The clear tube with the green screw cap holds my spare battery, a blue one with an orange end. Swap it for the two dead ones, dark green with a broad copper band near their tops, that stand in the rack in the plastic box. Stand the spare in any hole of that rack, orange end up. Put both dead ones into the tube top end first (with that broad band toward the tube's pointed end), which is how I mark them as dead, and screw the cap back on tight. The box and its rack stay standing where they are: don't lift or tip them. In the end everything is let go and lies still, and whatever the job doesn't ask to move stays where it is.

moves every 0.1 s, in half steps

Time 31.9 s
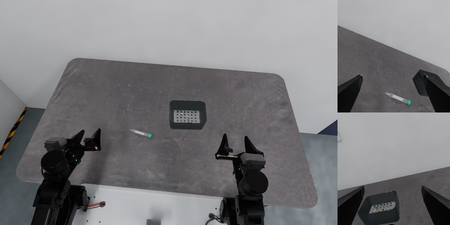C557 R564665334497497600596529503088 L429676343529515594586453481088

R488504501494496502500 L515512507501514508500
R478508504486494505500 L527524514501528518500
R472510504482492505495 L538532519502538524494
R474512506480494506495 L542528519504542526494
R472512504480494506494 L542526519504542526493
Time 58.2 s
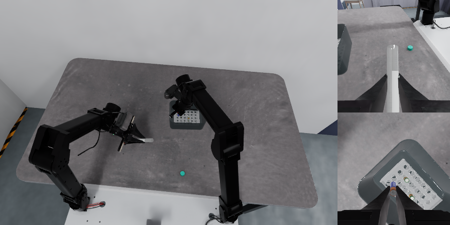C557 R517709387481596519571500571009 L478705346588541477474501403016

R498512502
R498512502
R498508502
R498502502
hold
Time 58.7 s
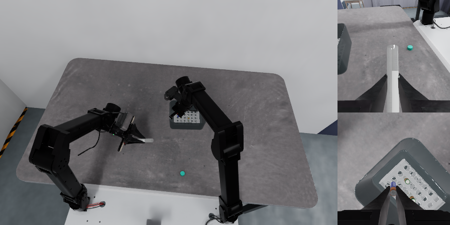C557 R517712387481596520571500571009 L478705346588541477474501403016

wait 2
R496500506498498496492
R497502508493498492492
R496514504492498495492
R500524494494500496492
R500518496
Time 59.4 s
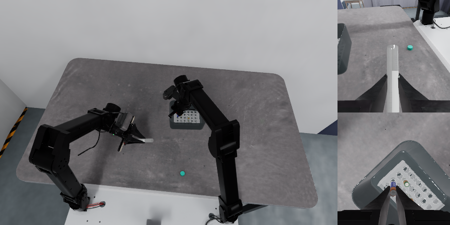C557 R516713388483597517570500571009 L478705346588541477474501403016

R500514500
R498512502
R500514500
R500510500
R500510500
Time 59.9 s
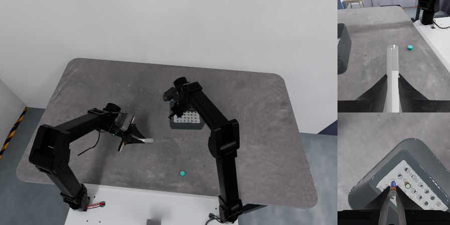C557 R516716388483597517570500571009 L478705346588541477474501403016

R500508500
R500508500
R500510500
R500506500
hold
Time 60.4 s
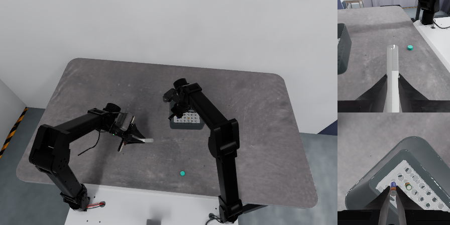C557 R516718388483597517570500571009 L478705346588541477474501403016

hold
hold
R500510502
R500518502
R500524500
R500524500
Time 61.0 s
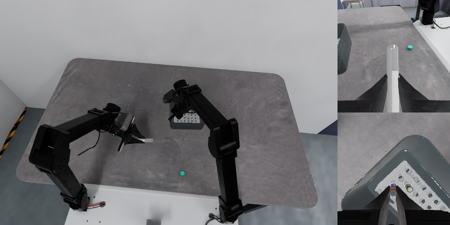C557 R516720388483597517570499571009 L478705346588541477474501403016

R500520500
R500514502
R500510500498500500514
R500508500498500500512
R500506500498500500510
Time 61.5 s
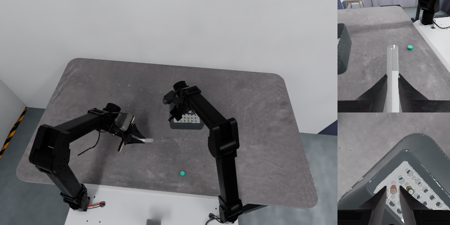C557 R516722389483597518570499571020 L478705346588541477474501403016

R500506500
R500504500
hold
R502480498
R502458498
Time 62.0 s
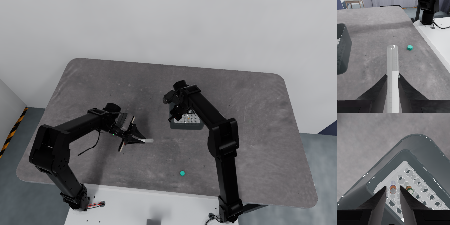C557 R516720389483597517570500571021 L478705346588541477474501403016

R508466505502492504500
R515484509506484506500
R519498513507482508500
R509500509504488506500
R503496508504490506500
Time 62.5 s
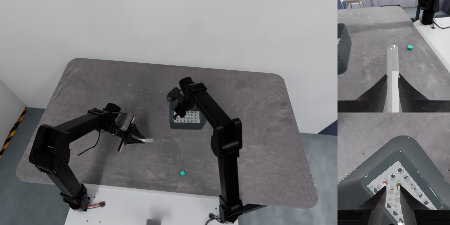C557 R519718391478596518564500577021 L478705346588541477474501403016

R504496506504488506500
R509498509506488506500
R511498511506488506500
R507496510506488506500
R502496504504492506500
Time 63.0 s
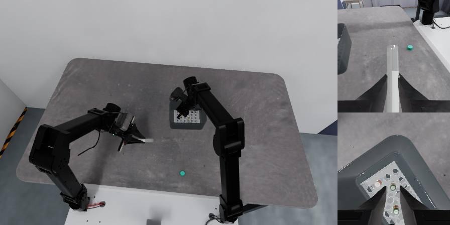C557 R521718393473594520558499581021 L478705346588541477474501403016

R498496500502496504500
R496496500
R496496500
R496496500
R498496500
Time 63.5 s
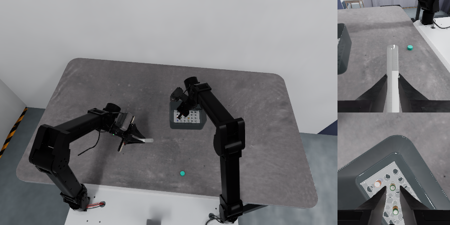C557 R521718393472594520557500582021 L478705346588541477474501403016

hold
hold
hold
hold
R500520500
R502538500
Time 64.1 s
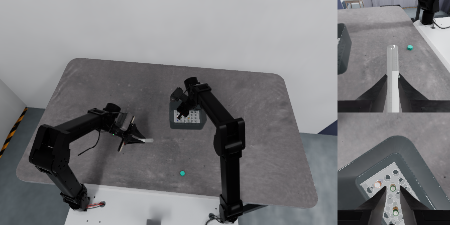C557 R521719393472594520557499582021 L478705346588541477474501403016

R502536500
R500524502
R500512504
R502508502
R502506500498500498479
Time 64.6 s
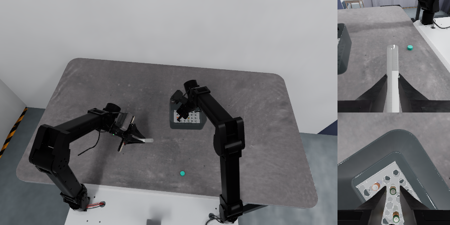C557 R521723393472594521557499582021 L478705346588541477474501403016

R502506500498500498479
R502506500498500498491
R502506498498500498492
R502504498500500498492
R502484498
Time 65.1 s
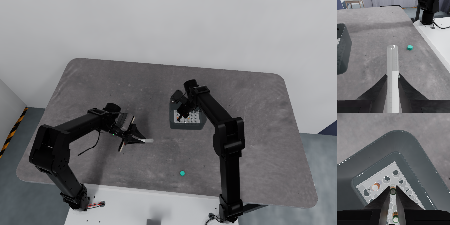C557 R521722393472594520557499582009 L478705346588541477474501403016

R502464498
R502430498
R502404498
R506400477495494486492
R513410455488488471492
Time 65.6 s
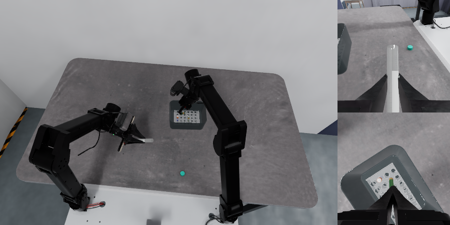C557 R522704393476595520555497583000 L478705346588541477474501403016

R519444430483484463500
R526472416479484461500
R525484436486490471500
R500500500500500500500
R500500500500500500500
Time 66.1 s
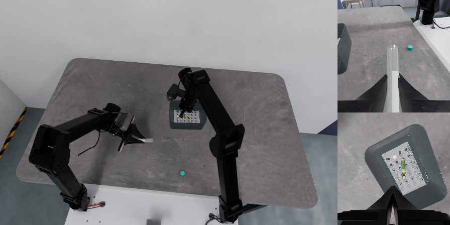C557 R524699382492599509547495588000 L478705346588541477474501403016

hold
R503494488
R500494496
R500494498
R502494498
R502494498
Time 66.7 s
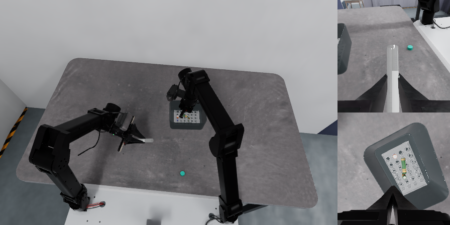C557 R524700382493599509547496588000 L478705346588541477474501403016

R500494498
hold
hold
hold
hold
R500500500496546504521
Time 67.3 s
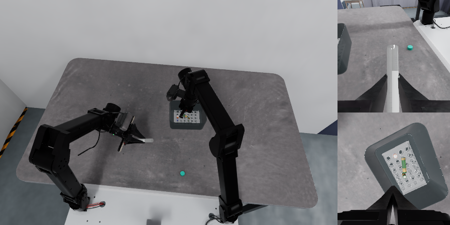C557 R524699382493599509550496586003 L478705346588541477474501403016

R500500500493594511521
R500500500489624513515
R500502502489632515500
R500502502489634515500
R502504502489636515500
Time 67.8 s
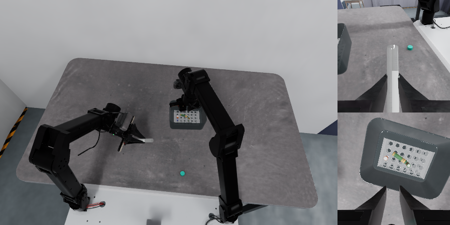C557 R524699381493599508599506514020 L478705346588541477474501403016

R502502504489636515500
R502502504489636513500
R502500504489634513500
R504502502489634513500
R506504502489636513500
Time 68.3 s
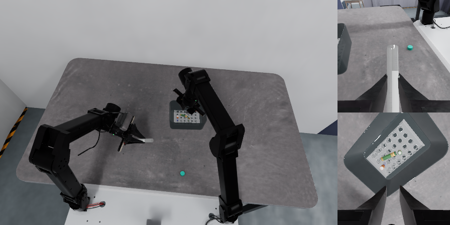C557 R524699381492599508571512430020 L478705346588541477474501403016

R506502502489636513500
R505518516491604511500
R506536528491572509500
R509550535491552509500
R509552533491548509500
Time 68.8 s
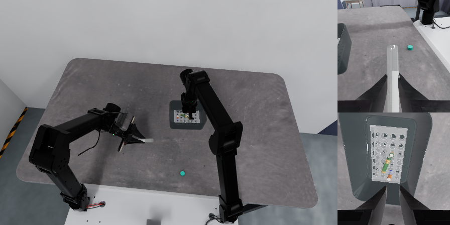C557 R524705385489599507502507400020 L478705346588541477474501403016

R506530522496530506500
R505528518496526504500
R505532518496526504500
R507536517494528504500
R507526512494520502500
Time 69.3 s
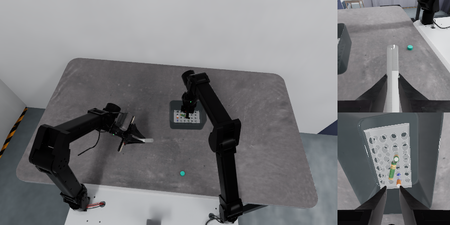C557 R524711390485599508482505402020 L478705346588541477474501403016

R504522506496516500500
R506522502496516500500
R506526502496516500500
R506520504496516502500
R506518504496516502500
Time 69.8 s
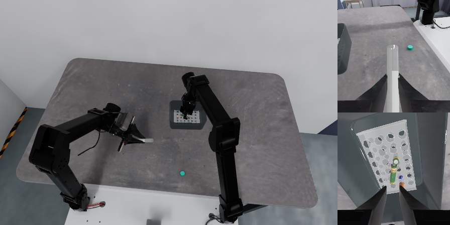C557 R524715390484598507473503404020 L478705346588541477474501403016

R506520504496516502500
R506520502496512500500
R506512500498508498500
R508510499
R508508497
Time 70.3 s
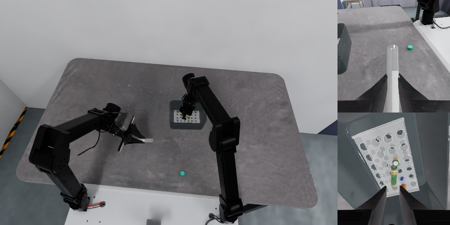C557 R524717391482598507467501406020 L478705346588541477474501403016

R508506499
R508506497
R508506497
R508504499
R504502500
R502500500
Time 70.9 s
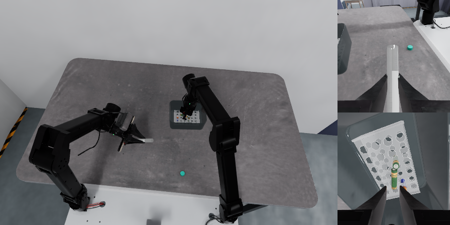C557 R524718391484598507466501406020 L478705346588541477474501403016

hold
hold
R500522498
R498542496
R498536500
R496518504
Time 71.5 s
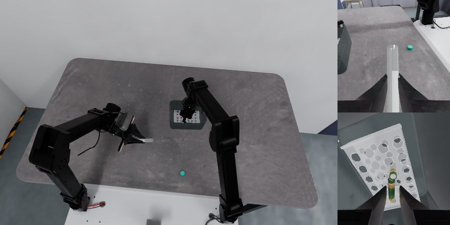C557 R525723390484599506466500406020 L478705346588541477474501403016

R496504504
hold
R498500502500500502480
R498500502500498502480
R498500500500498502491
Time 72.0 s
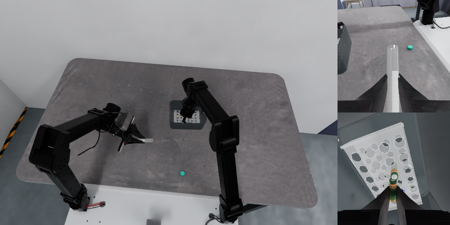C557 R525724390484598507466501406009 L478705346588541477474501403016

R498500500500498502491
R498500500500500502491
R500486500
R500470500
R502428498
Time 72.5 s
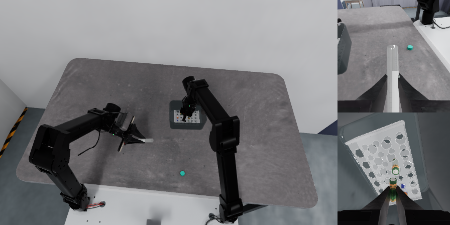C557 R524720391483598508466501406010 L478705346588541477474501403016

R502398494
R501430490506452494491
R503480486511406489491
R501510490515378487491
R500506496519370487491
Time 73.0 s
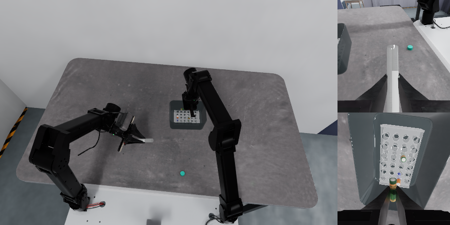C557 R525709391483598507518510402009 L478705346588541477474501403016

R500502498521368488491
R500502498523368488491
R500502500523368488491
R498500500523368488491
R498498502525366490492
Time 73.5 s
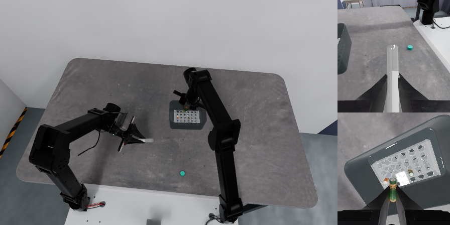C557 R525709390483598506592518465009 L478705346588541477474501403016

R498500502525366490491
R498502502525366490491
R496500502525368490491
R504484478515402491492
R510468453507436489491
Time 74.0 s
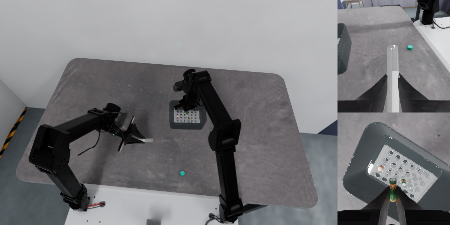C557 R526708387486599504585510552009 L478705346588541477474501403016

R512462449503462492491
R514478443501468492492
R517494435499470490492
R515498439499472492492
R514494443502470494491
